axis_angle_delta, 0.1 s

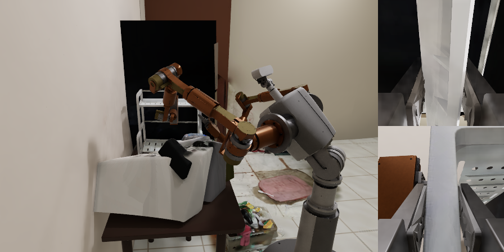R 780 -71 240, 54 43 72, 65 -76 -3, 16. L 909 17 308, 59 -80 -3, 1 -4 100, 16. Base. Camera -166 1291 779, 57 -75 -34, -80 -61 0

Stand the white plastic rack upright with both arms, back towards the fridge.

right position: 0.1 -0.1 0.1; rotation: -0.16 -0.41 -0.90 1.1; gripper: 4.2
left position: 0.0 0.0 0.1; rotation: -0.08 0.97 0.23 0.1; gripper: 4.2
